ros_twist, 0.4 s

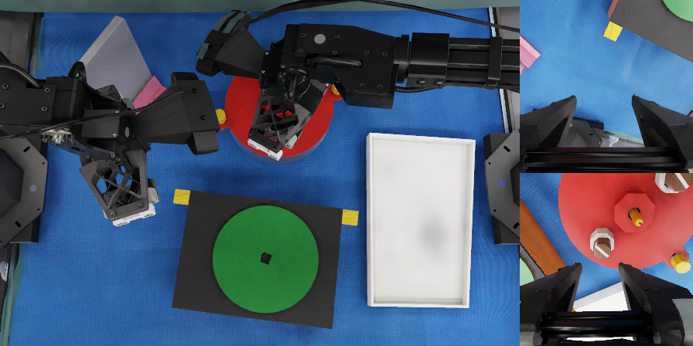R 76 -36 158, 0 1 -100, 87 -50 0, 36. L -16 164 222, -4 2 -100, -95 -32 3, 54. Camera -141 -7 792, 21 2 -98, 1 -100 -2

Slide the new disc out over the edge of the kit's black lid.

right_twist: {linear: {x: -0.003, y: 0.001, z: -0.001}, angular: {x: 0.00, y: 0.00, z: 0.00}}
right_gripper: {position: 0.036}
left_twist: {linear: {x: -0.150, y: -0.138, z: -0.129}, angular: {x: -0.05, y: -0.06, z: -0.77}}
left_gripper: {position: 0.055}
